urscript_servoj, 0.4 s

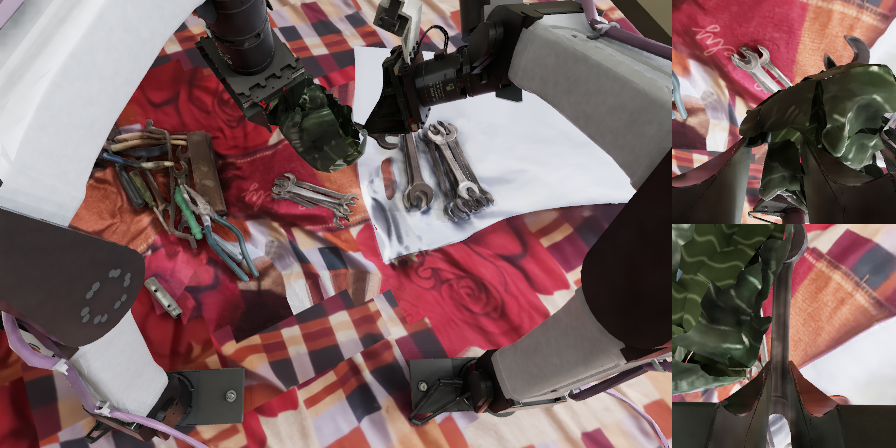R joints 4 111 83 -42 -55 -36, 387 -78 141, 14 83 -53, 81 -41 -42, 11. L joints -24 120 122 -84 -6 -56, 371 55 195, 16 4 -99, 54 -84 6, 35. Camera 104 -8 584, 27 -3 -96, -4 -100 2
servoj([0.0632, 1.9337, 1.4413, -0.7256, -0.9684, -0.6359]) # right
rq_move(223) # right
servoj([-0.4116, 2.0934, 2.1217, -1.4586, -0.1005, -0.9810]) # left
rq_move(151) # left

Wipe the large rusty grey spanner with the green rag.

servoj([-0.0504, 1.7894, 1.2571, -0.6144, -0.7984, -0.5508]) # right
rq_move(255) # right
servoj([-0.3861, 2.0640, 2.0954, -1.3989, -0.0942, -0.9076]) # left
rq_move(208) # left
